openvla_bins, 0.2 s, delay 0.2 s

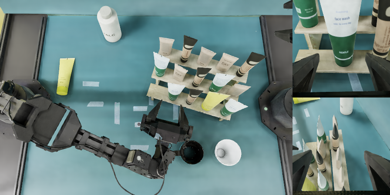R 268 -149 423, -78 -19 60, 41 -88 24, 62. L 78 26 698, 24 -84 49, 97 24 -7, 57. Camera 778, -3 -27 -96

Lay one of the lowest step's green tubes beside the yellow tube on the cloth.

128 128 128 128 128 128 255 128 128 128 128 128 128 229
